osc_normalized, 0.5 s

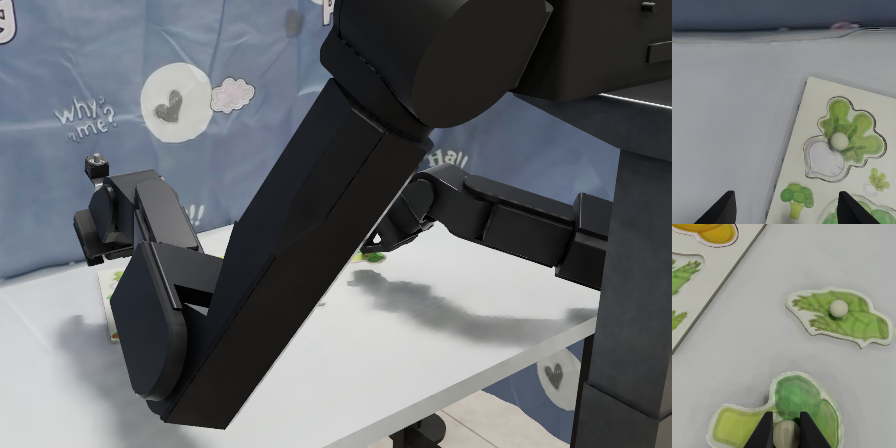R 413 -77 52, 70 14 -70, 19 -98 -1, 12. L 562 276 78, 70 1 -71, 0 -100 -1, 47. Camera -411 609 510, 74 -56 -37, -60 -80 0

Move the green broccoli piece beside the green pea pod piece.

[0.038, 0.124, -0.074, -0.010, 0.019, 0.201, 1.00, 0.000, 0.000, 0.000, 0.000, 0.000, 0.000, 0.04]
